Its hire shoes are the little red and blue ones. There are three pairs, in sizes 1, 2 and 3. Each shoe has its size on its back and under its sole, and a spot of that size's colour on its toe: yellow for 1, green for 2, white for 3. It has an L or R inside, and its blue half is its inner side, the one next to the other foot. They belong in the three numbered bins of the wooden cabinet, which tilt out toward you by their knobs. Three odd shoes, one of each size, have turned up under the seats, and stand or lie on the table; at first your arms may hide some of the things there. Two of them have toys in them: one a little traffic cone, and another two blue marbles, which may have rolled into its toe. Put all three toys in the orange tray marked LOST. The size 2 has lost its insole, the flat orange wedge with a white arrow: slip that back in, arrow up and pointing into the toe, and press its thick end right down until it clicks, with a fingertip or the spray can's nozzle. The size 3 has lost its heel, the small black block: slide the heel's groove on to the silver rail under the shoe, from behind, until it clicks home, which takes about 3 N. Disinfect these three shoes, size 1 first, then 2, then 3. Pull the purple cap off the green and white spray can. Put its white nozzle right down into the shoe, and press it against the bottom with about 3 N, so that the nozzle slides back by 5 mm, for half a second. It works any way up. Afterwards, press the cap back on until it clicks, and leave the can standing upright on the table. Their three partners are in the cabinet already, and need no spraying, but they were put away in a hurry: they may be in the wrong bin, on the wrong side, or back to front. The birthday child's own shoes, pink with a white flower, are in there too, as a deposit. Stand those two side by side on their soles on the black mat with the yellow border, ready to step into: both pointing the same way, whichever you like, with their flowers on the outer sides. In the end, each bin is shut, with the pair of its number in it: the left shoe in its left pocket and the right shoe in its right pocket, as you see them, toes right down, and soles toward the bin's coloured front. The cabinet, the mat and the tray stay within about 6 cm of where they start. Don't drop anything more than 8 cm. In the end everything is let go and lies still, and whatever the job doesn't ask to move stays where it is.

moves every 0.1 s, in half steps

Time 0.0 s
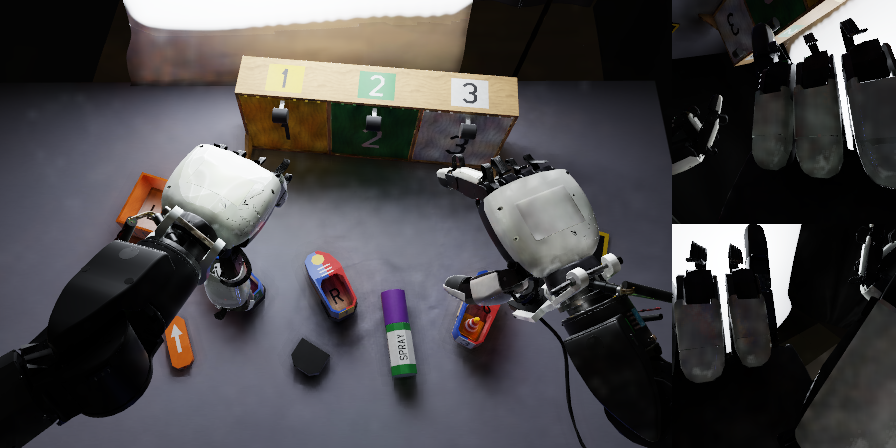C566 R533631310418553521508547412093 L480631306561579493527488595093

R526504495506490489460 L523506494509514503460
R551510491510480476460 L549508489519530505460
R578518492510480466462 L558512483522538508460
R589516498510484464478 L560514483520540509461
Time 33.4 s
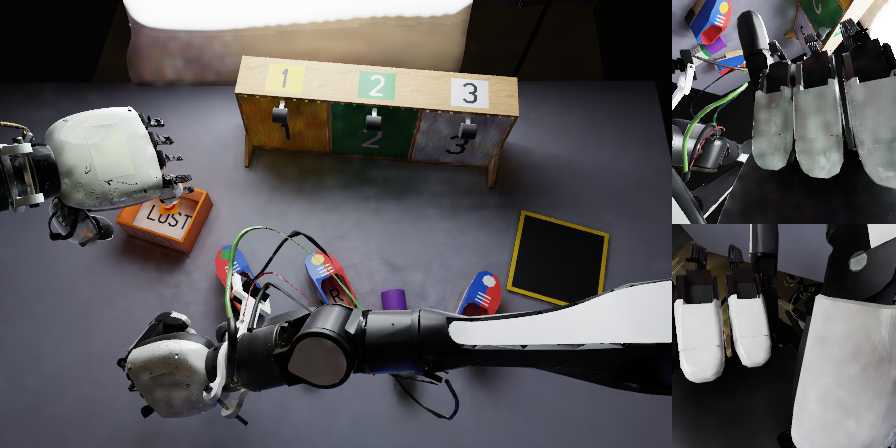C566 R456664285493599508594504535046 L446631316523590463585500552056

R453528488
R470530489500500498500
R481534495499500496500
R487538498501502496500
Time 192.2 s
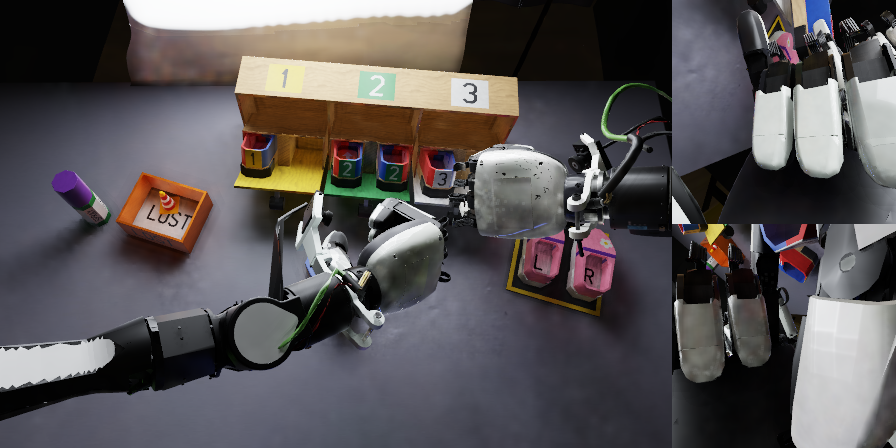C566 R550643326500600505599500490038 L512646314496597524598499521055

L496502487504494499500
L497502486504494499500
L499500492
L500498498
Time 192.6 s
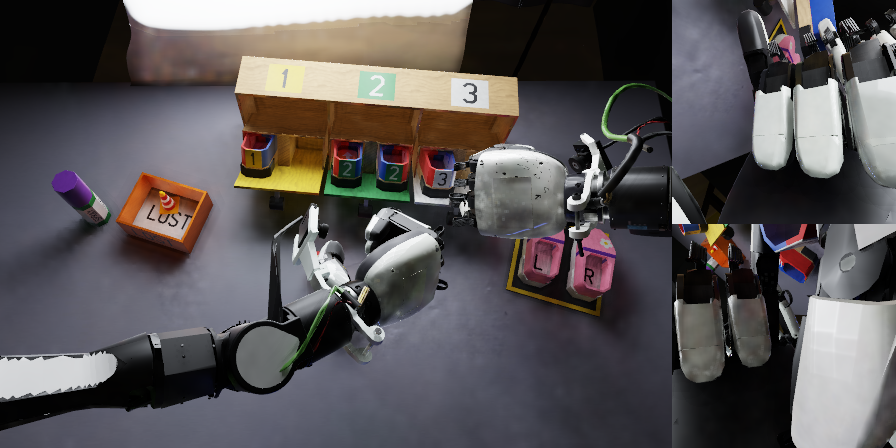C566 R550643326500600505599500490038 L511647312495597525597499524055

L502496500
L500496502
L500496502
L500496502
L500496502
hold
R501516506 L491518481507488505500
R501532514 L479538461516478507500
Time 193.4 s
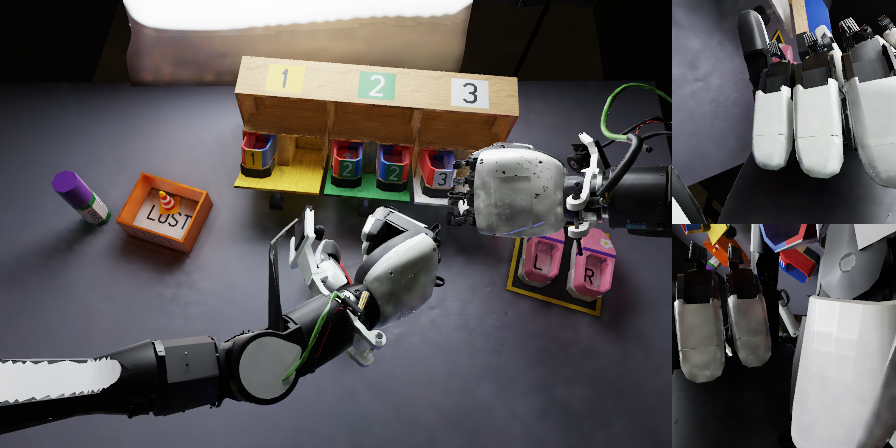C566 R550644327499600505599501490038 L509648312491595530595499530055

R505534515 L481544453509480504500
R504532522 L489550453509480504500
R501528530 L483554464515474505500
R501524528 L486552468513478506500
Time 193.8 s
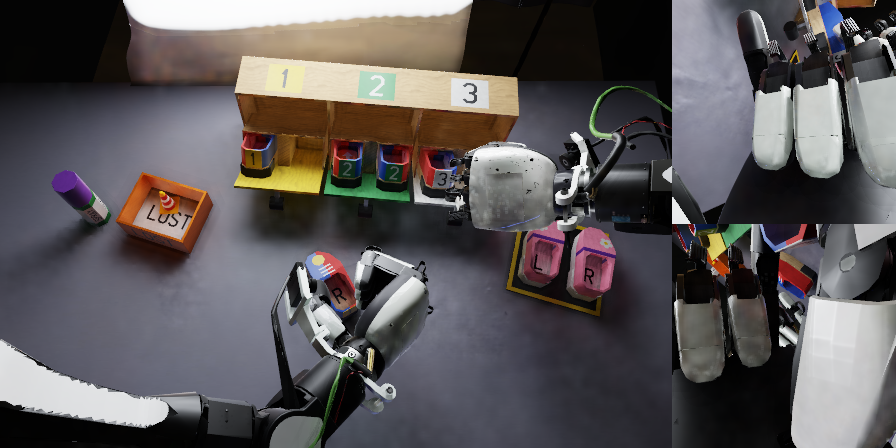C566 R551650332500600505599500489038 L505658304482592536590500544055

R499524531 L496554476507486503500
R498522531 L501546492506490501500
R497522529 L498542500504492501500
R498516523 L498538500
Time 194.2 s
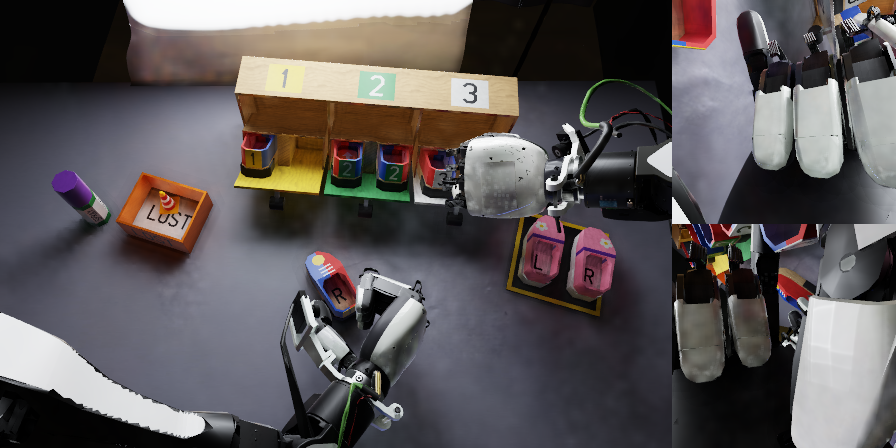C566 R551654337500600505599500489038 L505666302479590538587499549055

R499512516 L498532500
R498508513 L498524500
R500508510 L498518502
R500508510 L500512502
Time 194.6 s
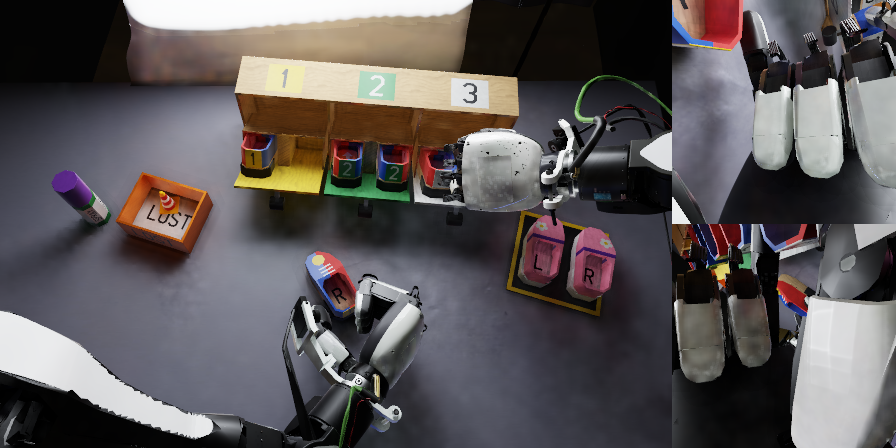C566 R551655339500600505599500489038 L505670302479590538587500550055

R500508512 L500504502
R501508514
R500508512
R499504506500498500516 L498502500502498500462
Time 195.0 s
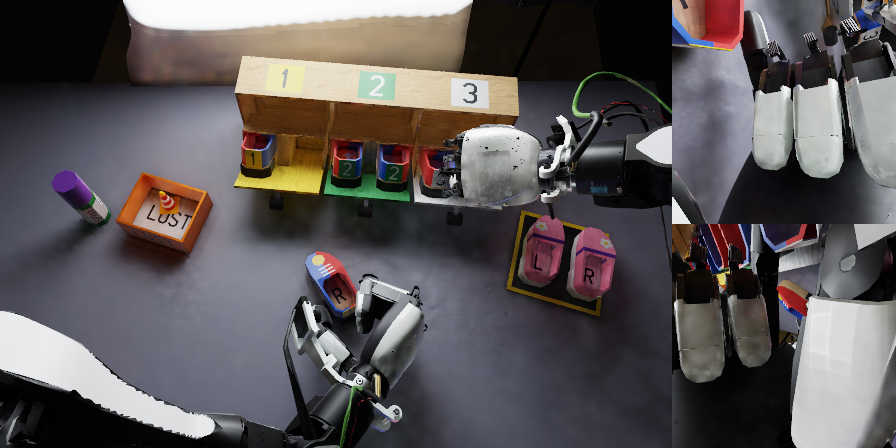C566 R551657342500600505599500489038 L505670302479590538587499550052

R498502500500498500516 L498502500500498500462
R498500498500498500512 L500502500500500500473
R498500498500500500508 L500500500500500500487
R498502498500500500506 L498500500500500500487
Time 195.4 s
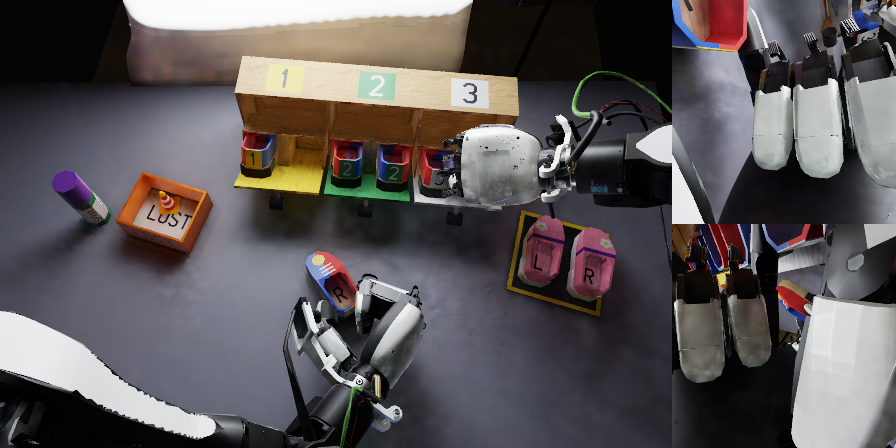C566 R551657342500600505599500490043 L505670302479590538587499550037

R500500500500500500505 L500500500500500500487
R500500500500500500505
R500500500500500500505
R500502498
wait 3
R500476480 L498468502498502500490
R501452459 L497438507498504500490
R491452439507496507500 L496426511492512499490
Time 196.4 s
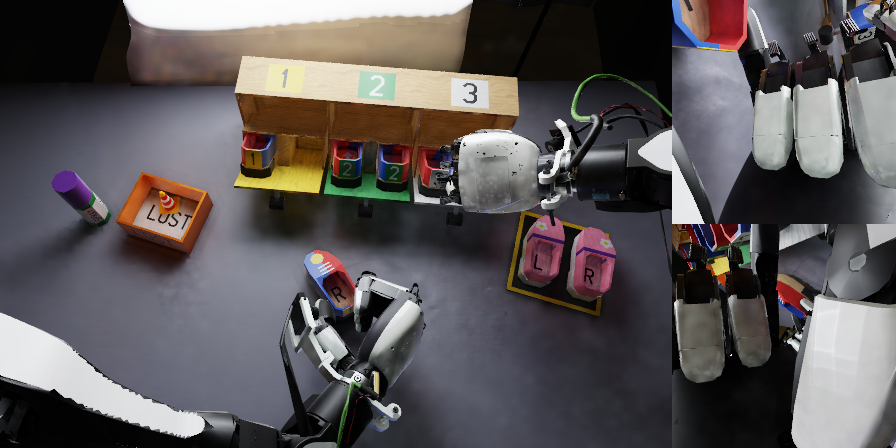C566 R549653337499600505600501491044 L504665301479591535588502548037

R490464433514494510500 L495428515487522498490
R498488435509496506500 L490446514488520500490
R489518441508496501500 L484450521490516500490
R480538447510496498500 L483452528488516500490
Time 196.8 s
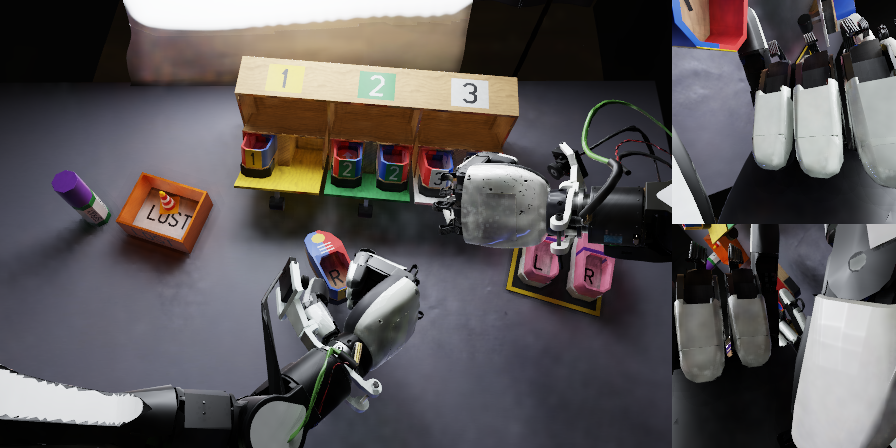C566 R546650328494599516600507495044 L503656304484595528593505536037

R473554442507494495500 L481446532487518498490
R482540457501496496500 L484462525496510499490
R494520477 L481468528496510499490
R501504496 L483468531491516497490
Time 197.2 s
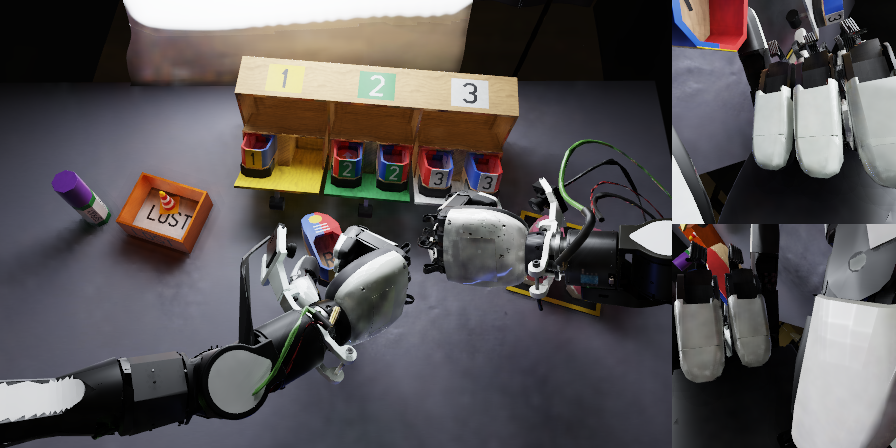C566 R542657320495599517600505498044 L501650308487596523596506529037

L476458545489518496490
L466456557491516496490
L465460565487520494490
L466464569482524491490
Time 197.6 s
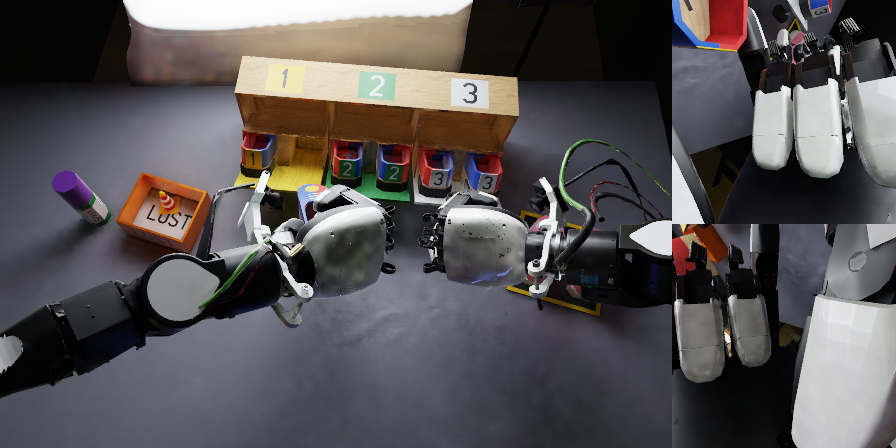C566 R542657321496598517600505497044 L497642317495599513599504511037

L466476571482522491490
L467488567485518495490
L476496555485514497490
L488498533491508496490
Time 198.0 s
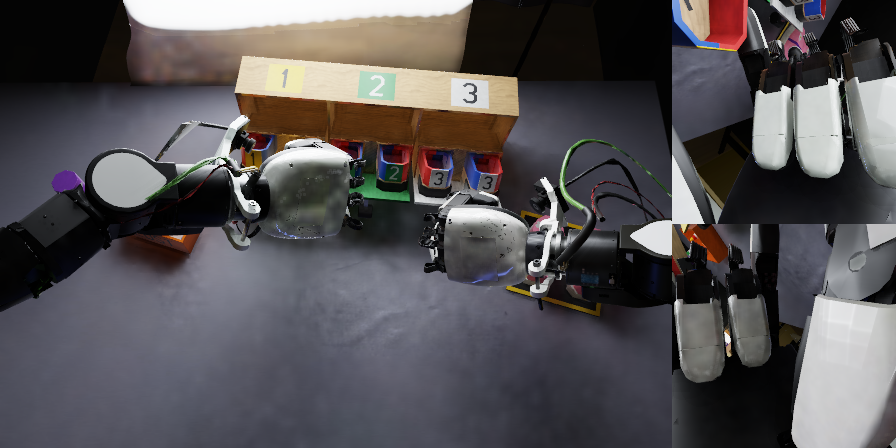C566 R543657321496598517600505497044 L491640328499600503600501500037

L494506523493508497490
L497514519492510499490
L497516519492510501490
L497512517494506501490
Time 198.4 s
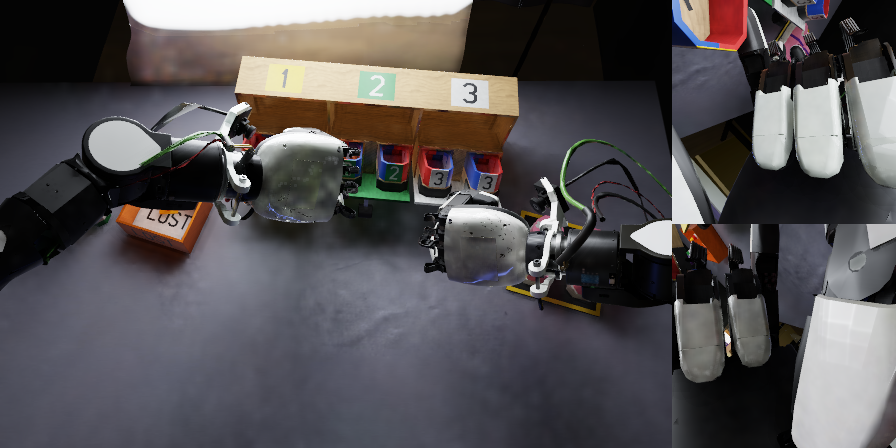C566 R543657321496598517600505497044 L491642332500600498600500495037

L497510515496506501490
L496512513494506501490
L496512513494506501490
L498510513496504501490
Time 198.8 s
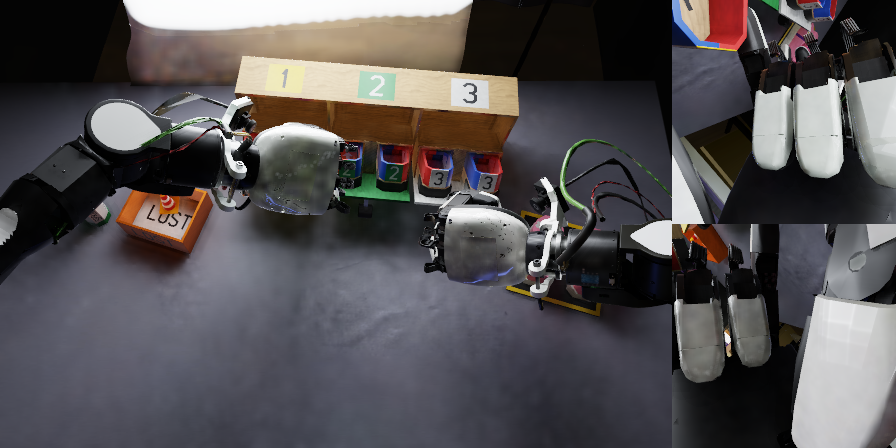C566 R543657321496598517600505497044 L490644334499600494600500491037

L499506508
L501502504
hold
hold
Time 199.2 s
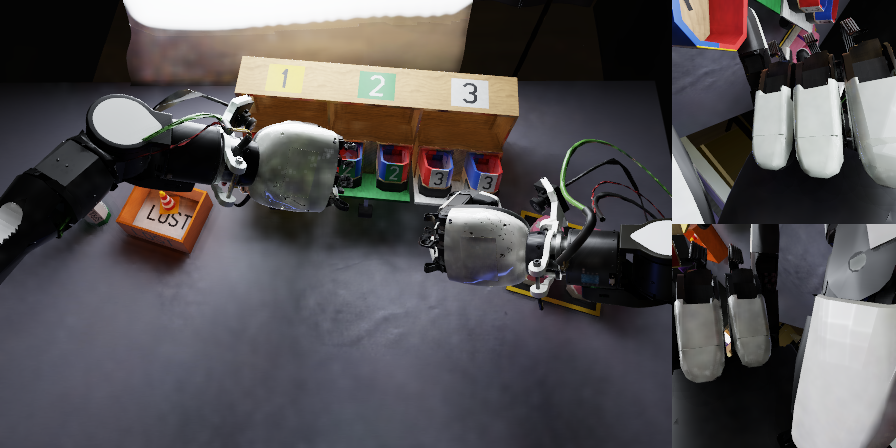C566 R543657321496598517600505497044 L490645335499600493600500491037

hold
R493528507509502494500 L501520508
R488556512518506489500 L503540516500502498490
R490558502510504488500 L502536510
R486548501 L502528522
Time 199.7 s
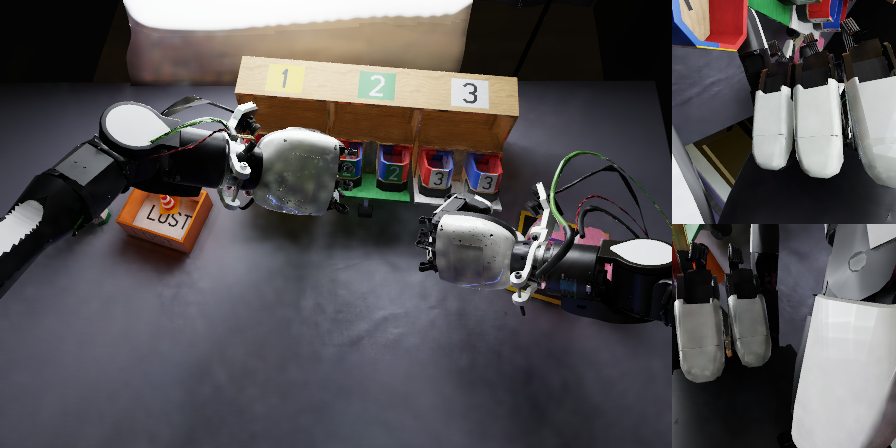C566 R543663324502597526600499494044 L490650337500600493599499489037

R487530521 L503528536
R496526535 L503532548
R501524536 L501534549
R497518519 L499524539
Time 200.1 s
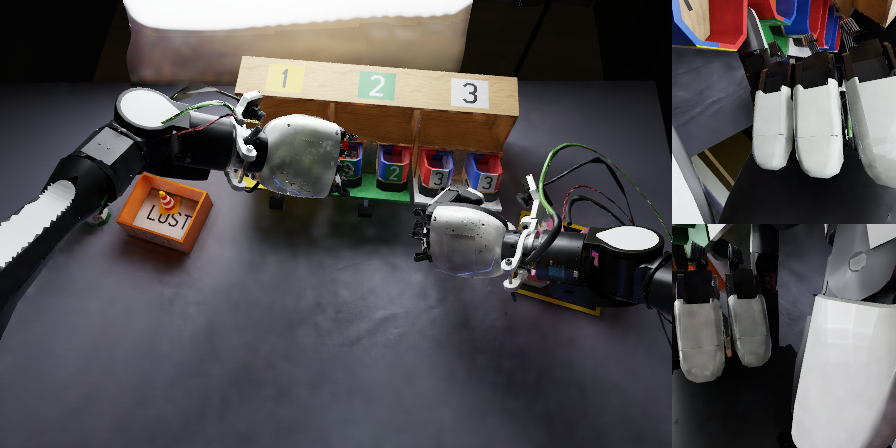C566 R543667330502596526600499494044 L491655345500600493599499489037

R493510505 L497518527498502500490
R493504497 L498514521498504498490
R493502497 L500514520500504498490
R493502497498500502463 L498510513500502500517
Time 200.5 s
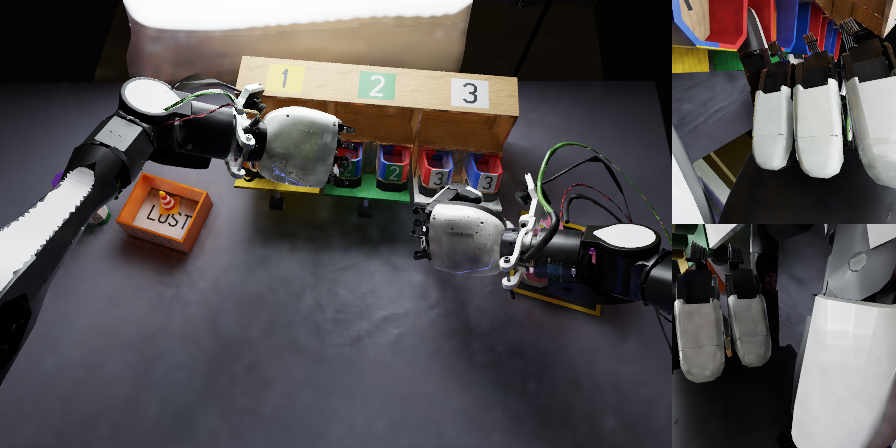C566 R543668330502597526600499494041 L490658349501600493599498487037

R493502497498500502463 L499506504500500500517
R496502499498500500474 L498502500500500500512
R500502498498500500491 L498502500500500500507
R502502500500500500494 L498502500500500500506
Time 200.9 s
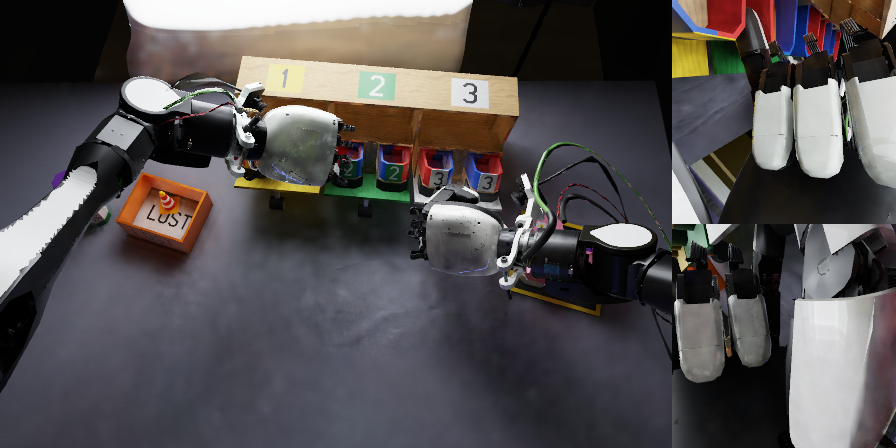C566 R542668330501597525600500494018 L491658349502600493599497487043

R502502500500500500494 L498502500500500500505
R502502500500500500494
R506474513
R509448527
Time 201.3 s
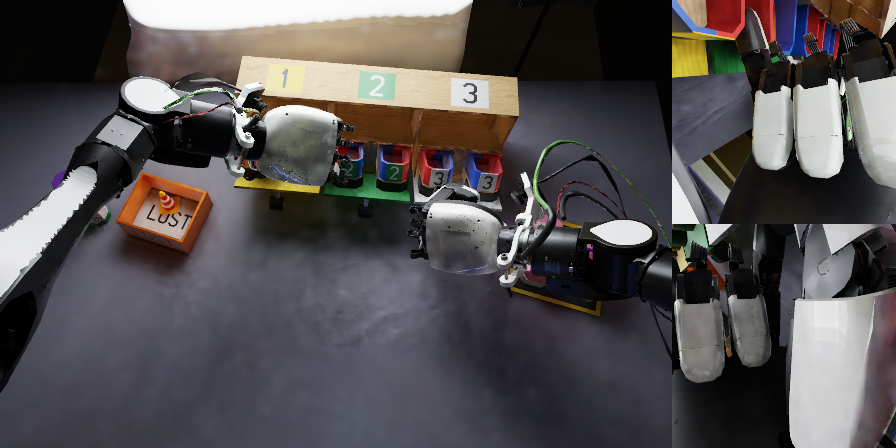C566 R542667330502597523600499495018 L491658349502600493599497487044

R508440533
R506432546507502503490
R502428555507500503490
R500442547507500503490
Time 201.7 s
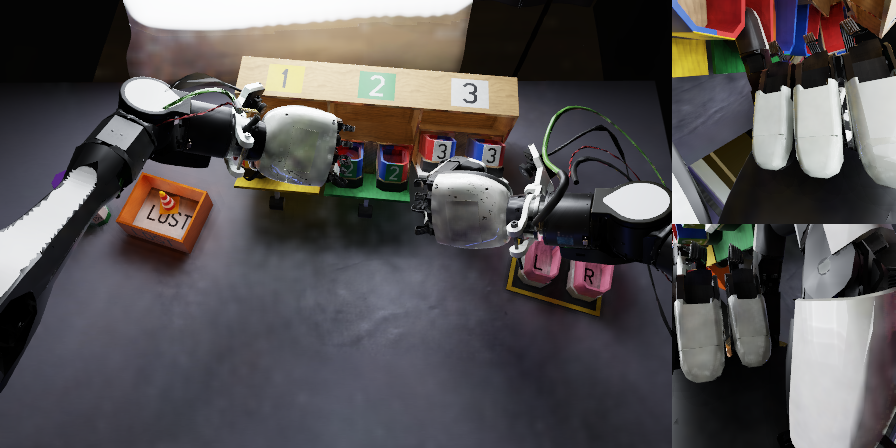C566 R542657335501598522600500495018 L491658349502600493599497487044

R500448555509500503490
R504456556
R507456560506502501490
R504472544506504501490
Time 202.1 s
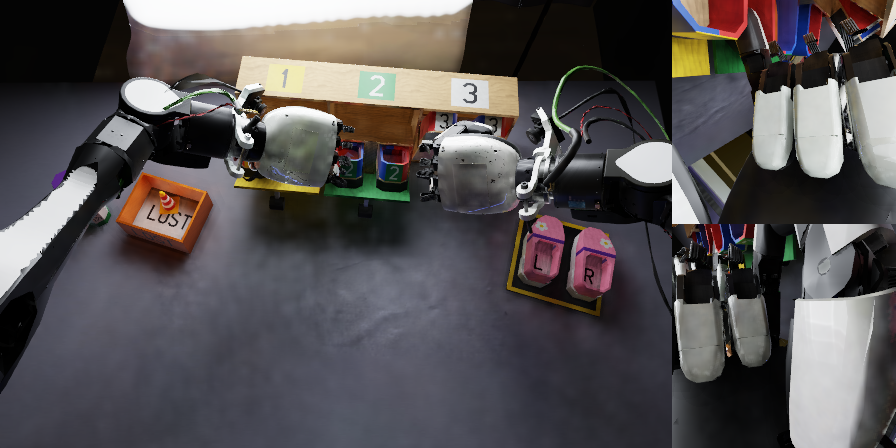C566 R543651343501597524600500496018 L491658349502600493599497487044

R505480538506504501490
R504486536
R504486536
R504488532
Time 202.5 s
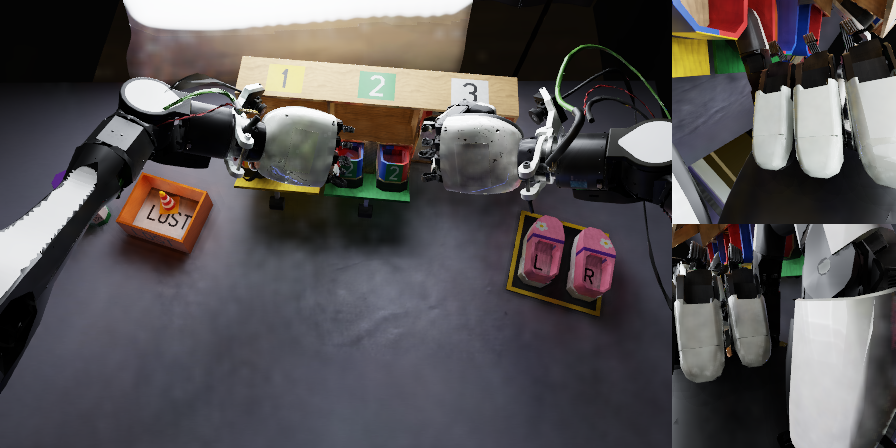C566 R544648348501597526600500496018 L491658349502600493599497487044

R503492526
R502492522
R502494520
R502494522
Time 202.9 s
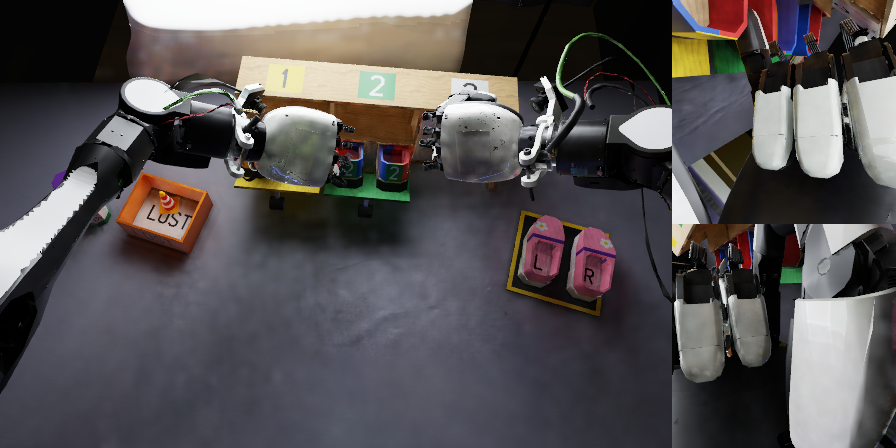C566 R544647351501597526600500496018 L491658349502600493599497487044

R502494520
R500496512500502500529
R500496510500502500529
R502496510502502500522
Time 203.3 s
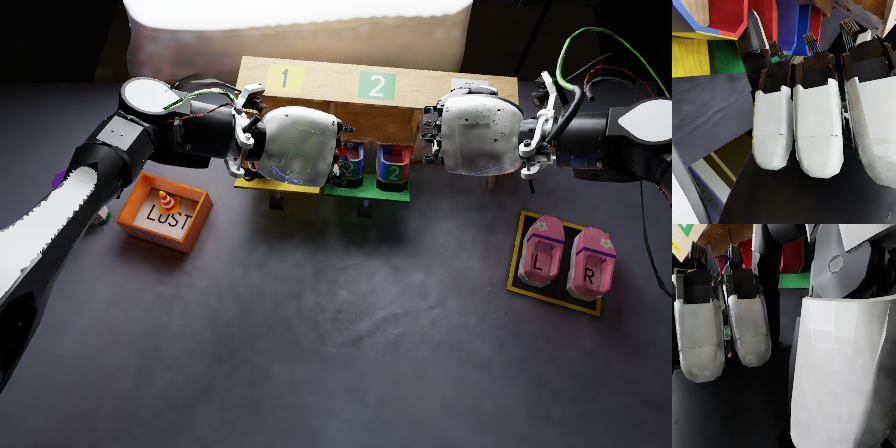C566 R544647353501597525600500494028 L491658349502600493599497487044

R499494504502500502514
R496496503502500502509
R496496503502500500507
R498496500500500500506
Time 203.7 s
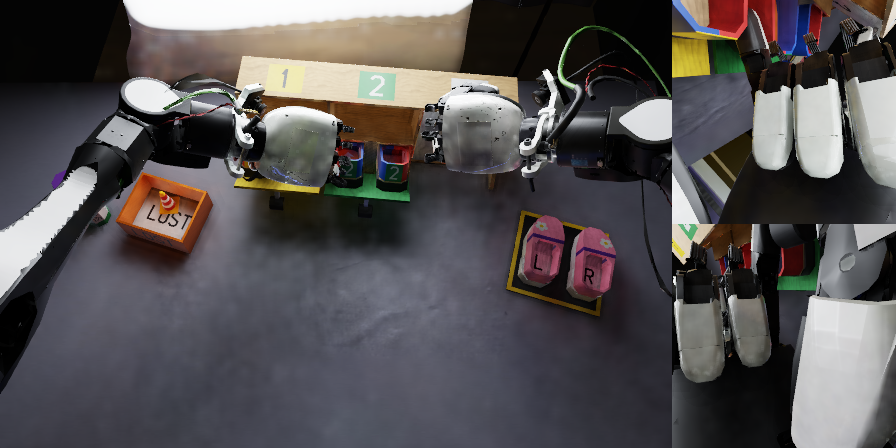C566 R545647354502597526600500494037 L491658349502600493599497487044

R498498500500500500505
R498498500500500500505
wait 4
R500478476502500502500 L491470483506502489500
R500454453503500506500 L481438465512504475500
